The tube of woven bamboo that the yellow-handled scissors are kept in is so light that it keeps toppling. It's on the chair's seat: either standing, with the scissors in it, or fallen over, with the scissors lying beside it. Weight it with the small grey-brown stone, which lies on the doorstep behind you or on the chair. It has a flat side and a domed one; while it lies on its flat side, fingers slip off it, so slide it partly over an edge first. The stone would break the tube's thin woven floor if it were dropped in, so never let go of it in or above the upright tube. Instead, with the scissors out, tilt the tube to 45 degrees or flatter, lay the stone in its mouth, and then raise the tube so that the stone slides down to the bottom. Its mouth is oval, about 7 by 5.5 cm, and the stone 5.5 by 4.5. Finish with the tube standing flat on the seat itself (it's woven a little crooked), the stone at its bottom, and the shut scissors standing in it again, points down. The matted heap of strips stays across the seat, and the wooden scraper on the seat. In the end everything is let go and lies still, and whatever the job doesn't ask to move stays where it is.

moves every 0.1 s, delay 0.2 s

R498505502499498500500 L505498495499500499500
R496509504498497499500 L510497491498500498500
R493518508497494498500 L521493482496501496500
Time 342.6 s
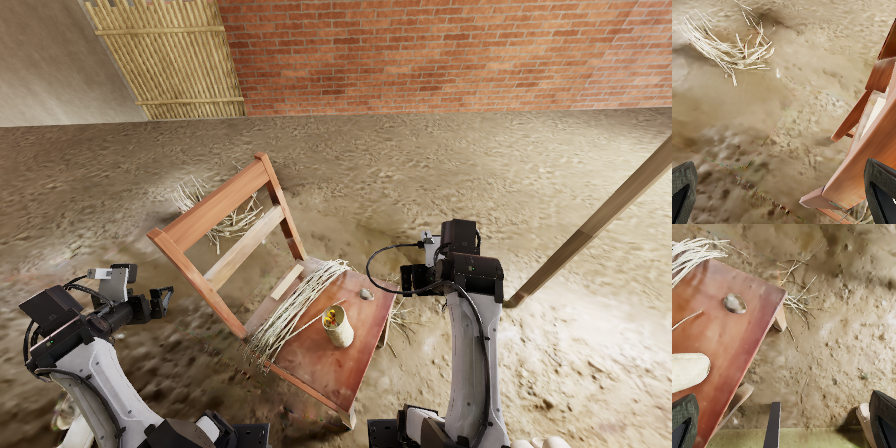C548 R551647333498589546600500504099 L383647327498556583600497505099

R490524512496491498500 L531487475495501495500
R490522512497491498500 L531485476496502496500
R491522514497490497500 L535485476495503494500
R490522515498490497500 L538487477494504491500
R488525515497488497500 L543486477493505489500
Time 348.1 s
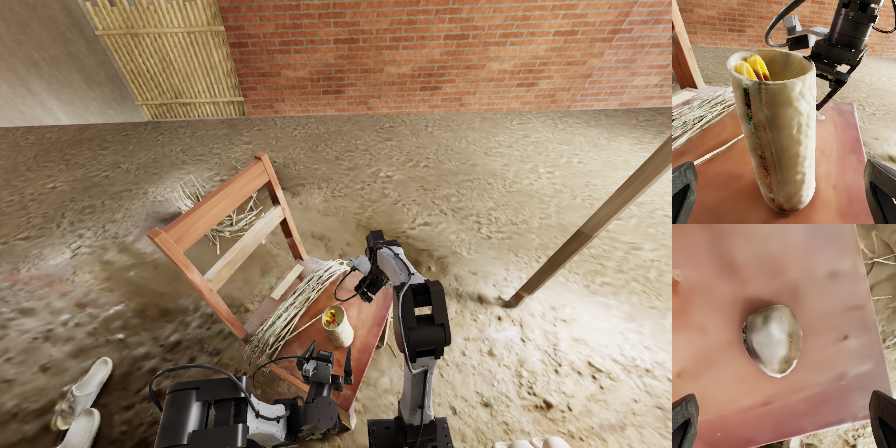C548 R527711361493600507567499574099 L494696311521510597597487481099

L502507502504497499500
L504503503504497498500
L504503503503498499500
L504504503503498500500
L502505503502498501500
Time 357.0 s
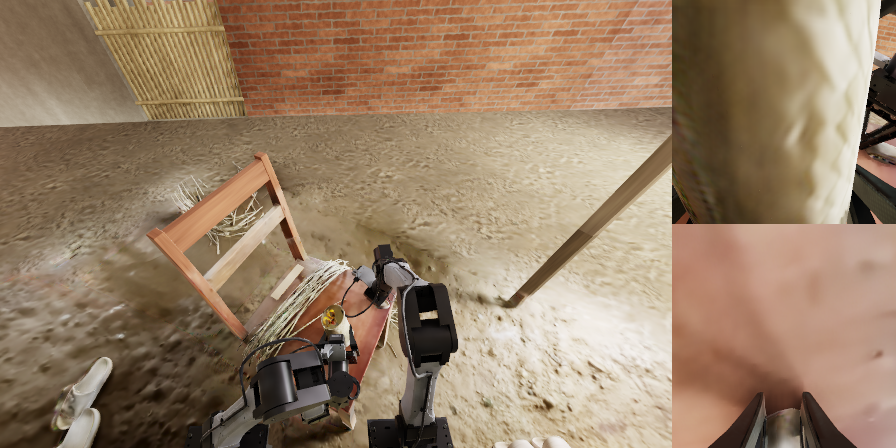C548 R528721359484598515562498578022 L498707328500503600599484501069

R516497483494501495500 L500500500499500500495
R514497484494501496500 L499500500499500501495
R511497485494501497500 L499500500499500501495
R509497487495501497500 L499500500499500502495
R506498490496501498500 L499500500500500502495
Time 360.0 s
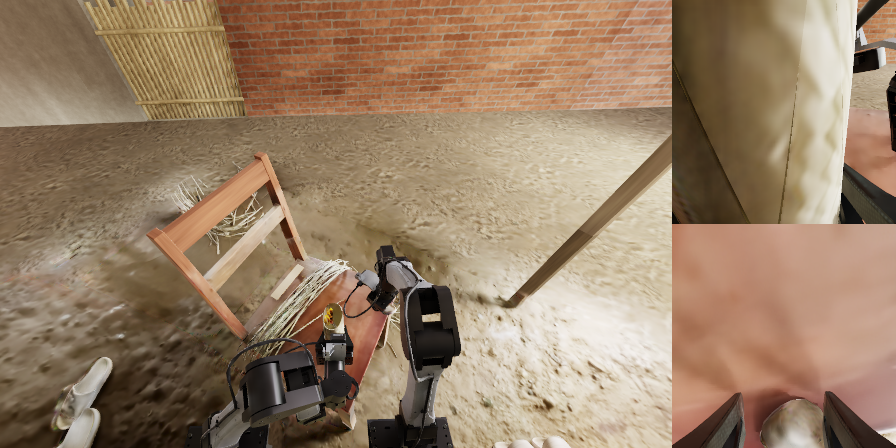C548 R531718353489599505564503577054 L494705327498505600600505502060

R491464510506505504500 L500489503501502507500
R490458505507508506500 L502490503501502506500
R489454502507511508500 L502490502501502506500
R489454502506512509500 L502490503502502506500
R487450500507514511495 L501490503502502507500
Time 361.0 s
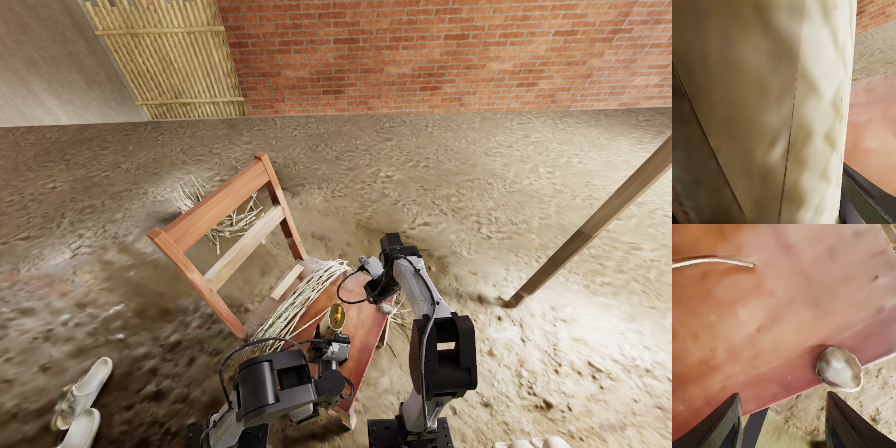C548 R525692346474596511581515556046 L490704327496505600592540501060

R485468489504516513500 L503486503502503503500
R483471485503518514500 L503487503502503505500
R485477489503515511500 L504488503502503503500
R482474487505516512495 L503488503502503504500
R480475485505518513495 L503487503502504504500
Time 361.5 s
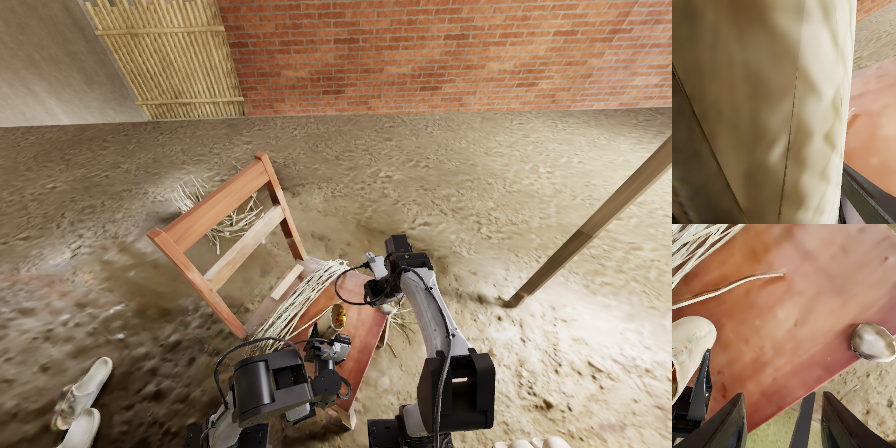C548 R521681337464592517589528536044 L487703327496505600584554501060

R484480491506514511495 L504487503502504501500
R482479491507516512494 L505487503503504499500
R481481492507517512495 L507487503503503497500
R482485493507515511500 L507488503503503496500
R484483496508514511500 L507489503502503494500
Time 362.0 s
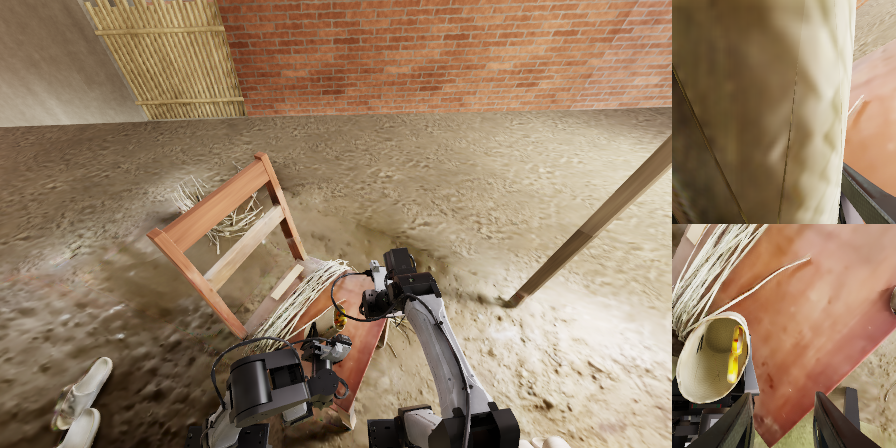C548 R516677325458588523591538518034 L486702327496505600577564500060

R486484502508513510500 L507489503502503493500
R486487503508512509500 L507489503502503492500
R487487505508510508500 L507490503502503493500
R489486508509509506500 L506492503502503493500
R492486511510508505495 L506493502502502494500
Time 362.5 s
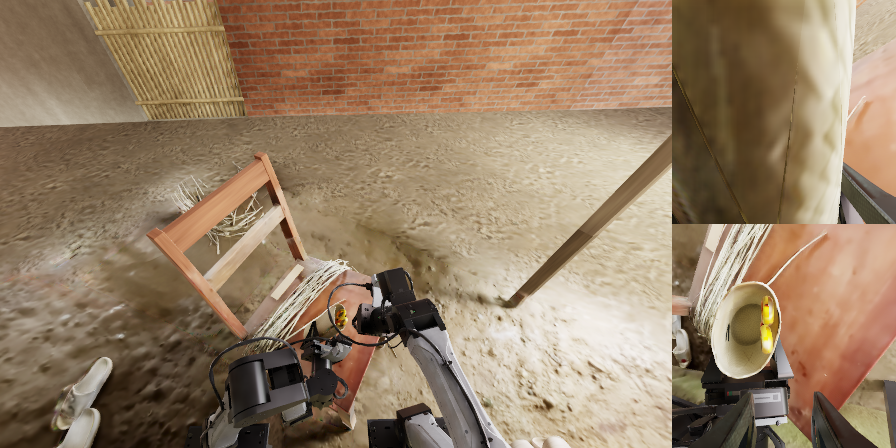C548 R511675317453584528588547505034 L486701327497505600577564499060

R493487512510508504495 L504495501502501495500
R494488512510507503500 L503496501501500497500
R493488512510507503500 L502498501
R494488514510506503500
R495488516511505502500
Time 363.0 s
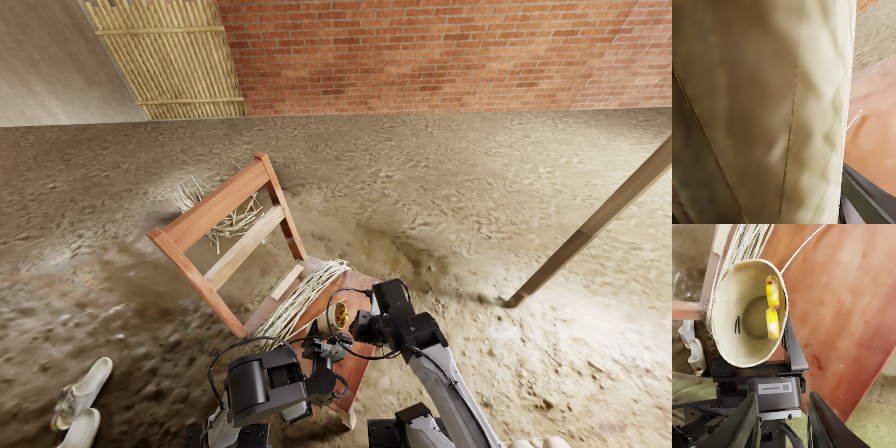C548 R509675313452582531586551498030 L487699328499503600580560499060

R496487517511504502500
R496486518511502502500
R497486518511502502500
R497487519511501501500
R497487519511501501500
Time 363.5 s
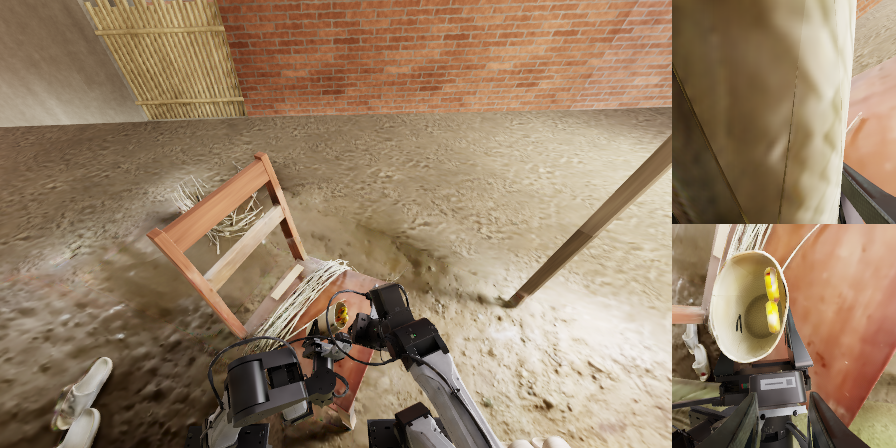C548 R508675313453582532586551495030 L487699328499503600580560499060

R497487519511501501500
R497488517510501501500
R497489514508500501500
R497491510506500501500
R497493506504499501500
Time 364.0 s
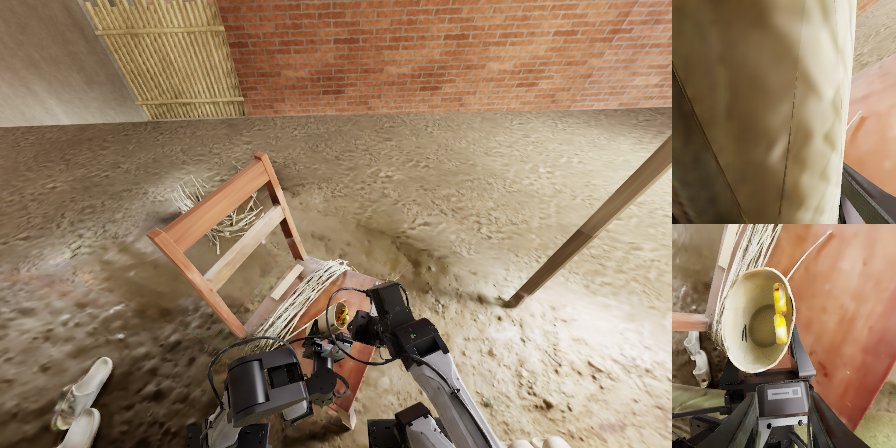C548 R508674316453579538585552497030 L487700328498504600580560499060

R498495503
R499496501
R499497500
R499498500
hold
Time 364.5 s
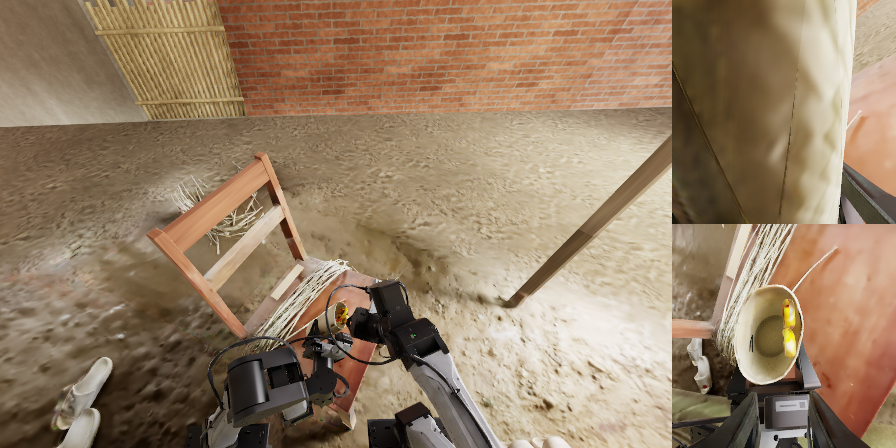C548 R508672317452578540585553499030 L487700328498504600580560499060

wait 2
R500502502499500499500
R499504504497501499500
R498509510494501498500
R497513515492501497500
R496517517491501496500
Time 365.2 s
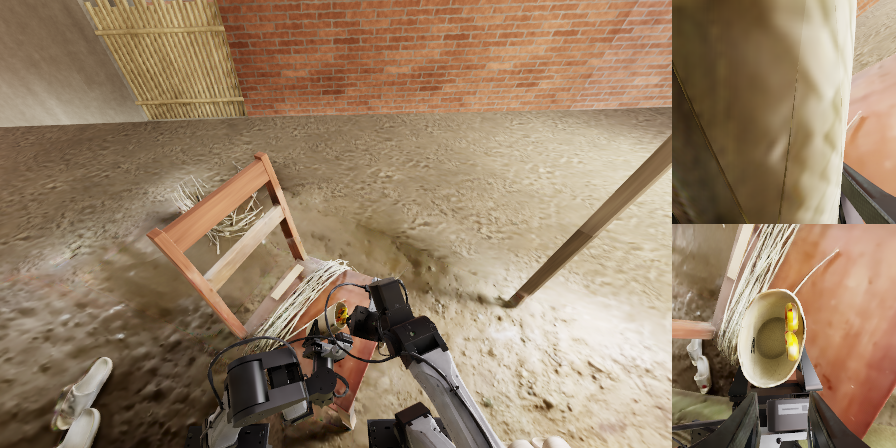C548 R507673319453579539585552498030 L487700328498504600580560499060

R495518517490501496500
R494516513491501497500
R494515511492500497500
R494513506494499497500
R493511503495499498500
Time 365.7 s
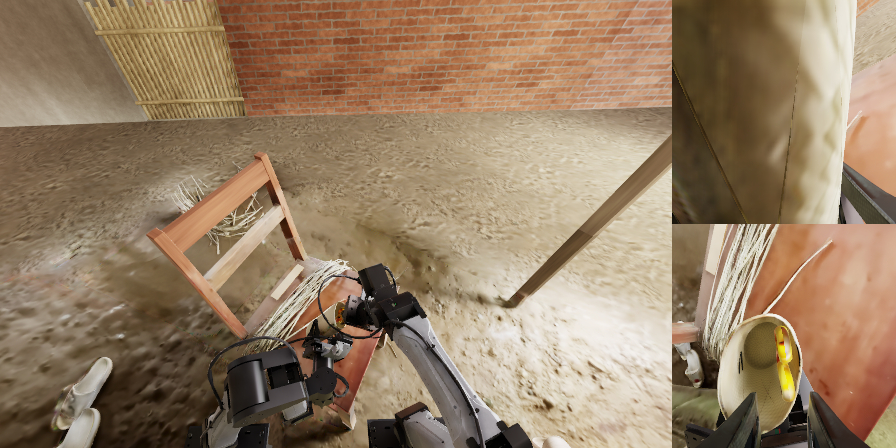C548 R504680325457586528588546492030 L487699328498504600580560499060

R493507501497498499495
R493503501498498499495
R493502502498498499493
R492502502498498499493
R494504501497499499495
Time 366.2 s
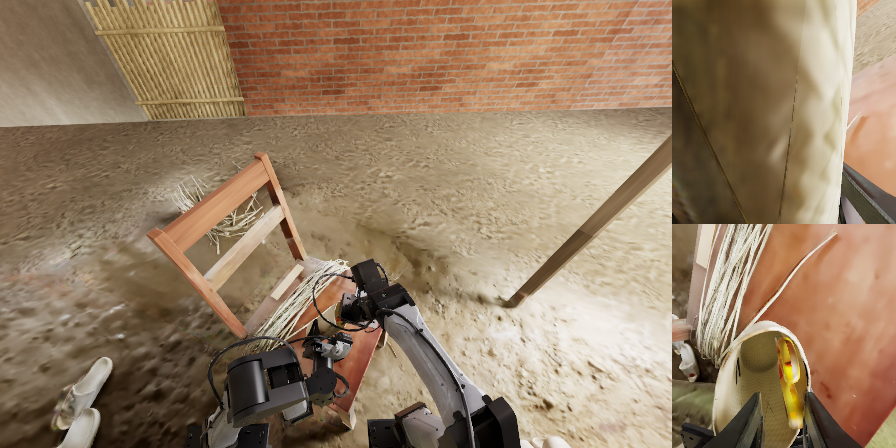C548 R501681327458587524589545494023 L487699328498504600580560499060

R495506501497499499500
R496507502497499499500
R496507501497500499495
R497506501497500499495
R498504500498500499493
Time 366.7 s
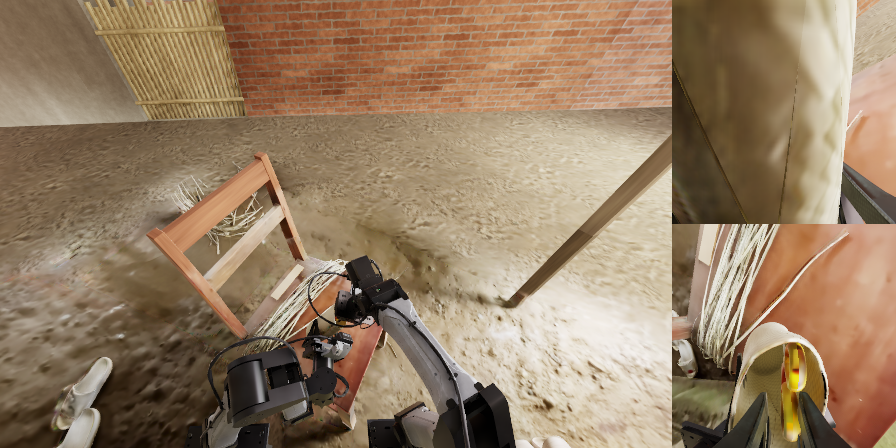C548 R499683328458588522590544494017 L487699328498504600580560499060

R499503500498500499494
R500503499498501500495
R500503499498501500495
R501503498498501500495
R501503498498501500495
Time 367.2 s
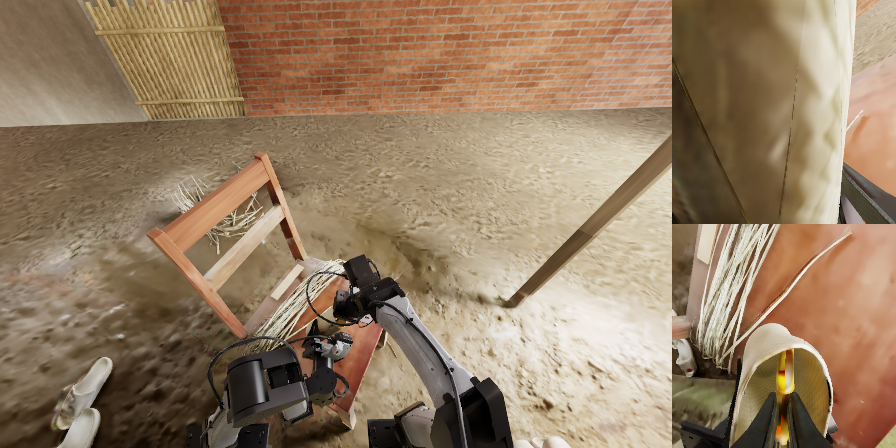C548 R498683328458588521590544495008 L487699328498504600580560499060

R501503498498501500506
R501503498
R501503498
R500503498
R500502498
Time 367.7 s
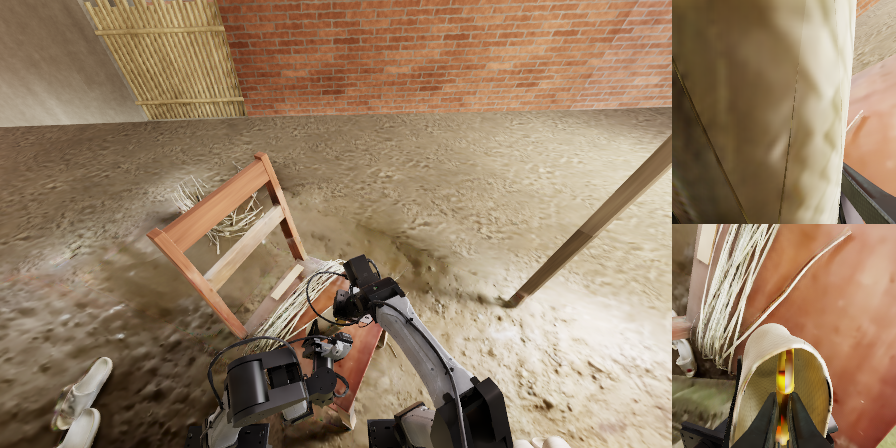C548 R498683328458588521590544494008 L487699328498504600580560499060

R501502498
R501502498
R502499498
R503497497501500500500
R507490494503500502500
R510483492504501503500
R515473488507501504500
R519466486509501505500
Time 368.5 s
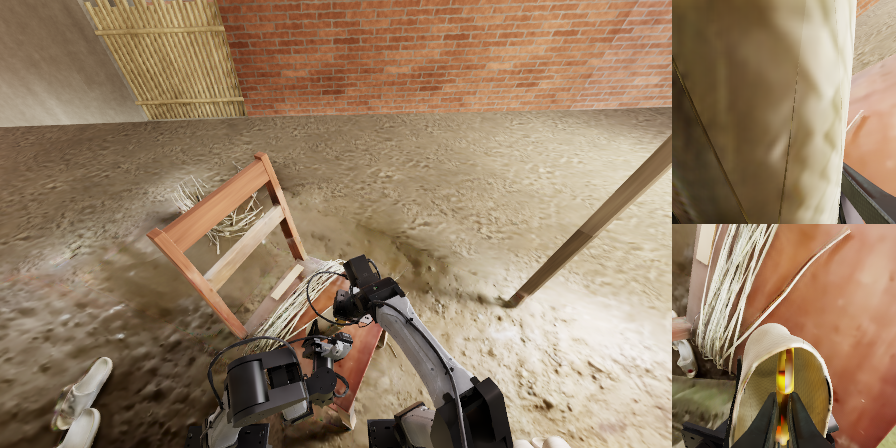C548 R500681327458588522589545493008 L487699328498504600580560500060

R522462485509500506500
R525461484508500506500
R526459485505500506500
R526454486505500507500
R526452487503500507500
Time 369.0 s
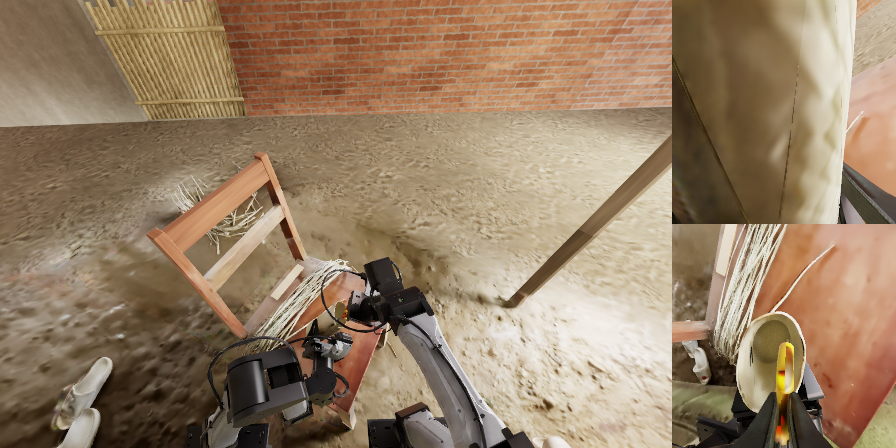C548 R509670324454583531586551491008 L487699328498503600580560500060

R527455485501501508500
R528460485498502509500
R528466486495503509500
R527479495493504509500
R525488502492504509500
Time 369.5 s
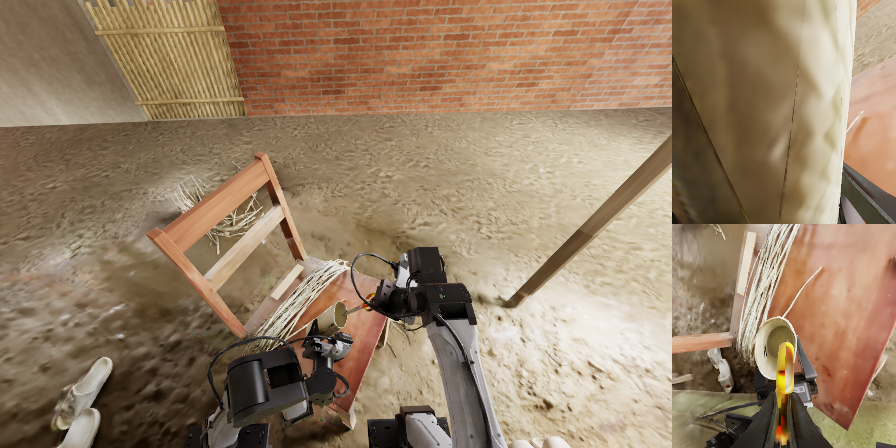C548 R523653323450578537579559482008 L487699328498503600580560500060

R520500511491503507500
R517506519491502506500
R512507519494501504500
R508511522494500504500
R506515524494498503500
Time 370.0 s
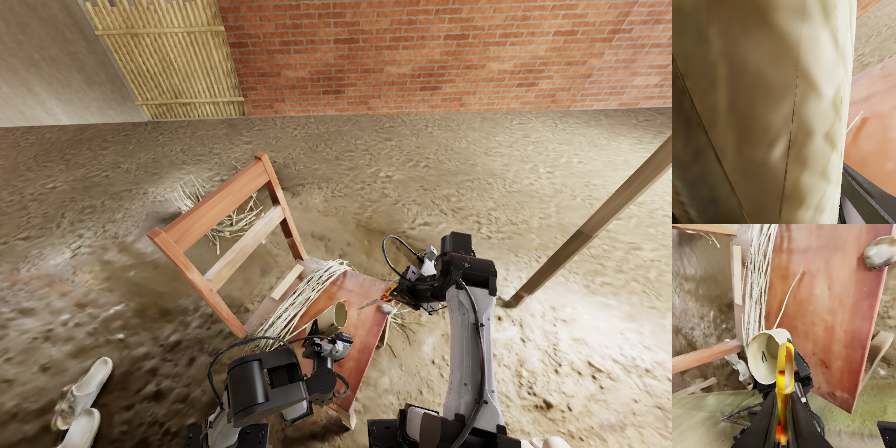C548 R534656331447580528572560465008 L487699328498504600580560500060

R504517527493498503500
R499523527492496503500
R493525525492494503500
R489527524492492503500
R489517516495493502500
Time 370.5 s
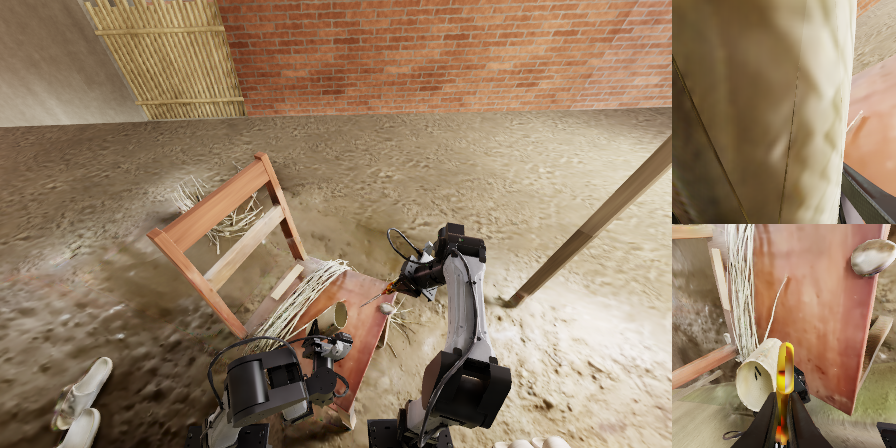C548 R536666340444581516570557457008 L487699328498504600580560500060

R488518513495493502500
R485520512495493502500
R482527514492491502500
R485523511494493502500
R487524510494493502500
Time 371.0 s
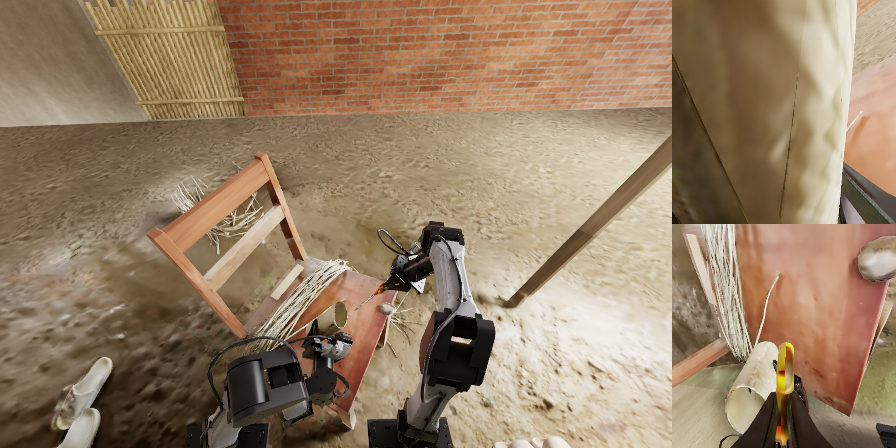C548 R530680347441581499573552455008 L487699328498504600580560500060

R488525508494494501500
R487525509494494501500
R489528507494494501500
R492526505496495501500
R497520507498497501500
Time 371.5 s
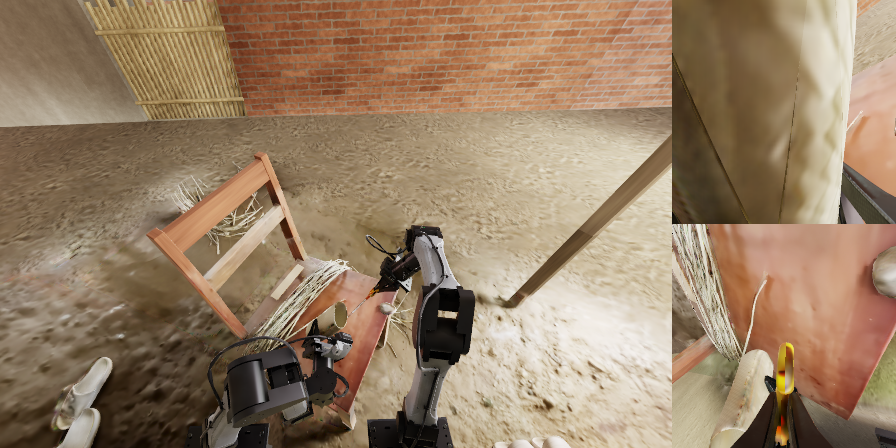C548 R526691350440579487574549454008 L487699328498504600580560500060

R498516508
R499515513
R500515517
R500519522502497500500
R500523524502497499500
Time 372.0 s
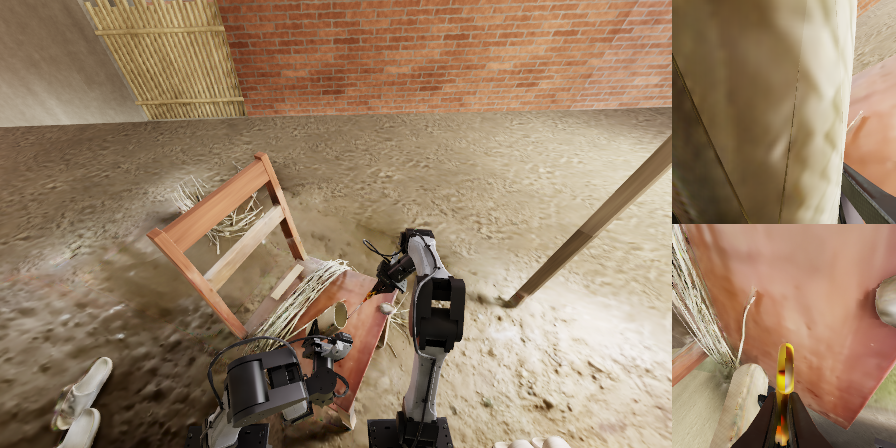C548 R525699355439578484574548453008 L487699328498504600580560500060

R499525524502497499500
R498526524503497499500
R497526522503497498500
R496525519503497498500
R496523516502497498500
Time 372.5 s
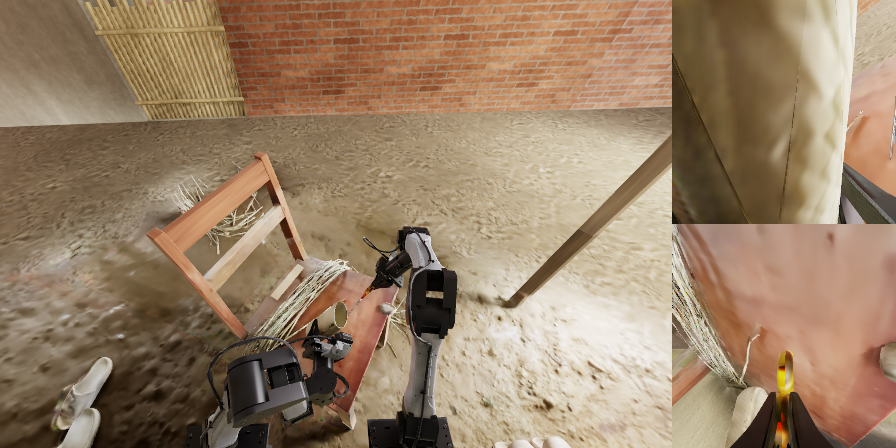C548 R525707363438577484573549453008 L487699328498504600580560500060

R496520512502497498500
R497518510502498497500
R497515508502498497500
R497514507501497497500
R498513506501497498500
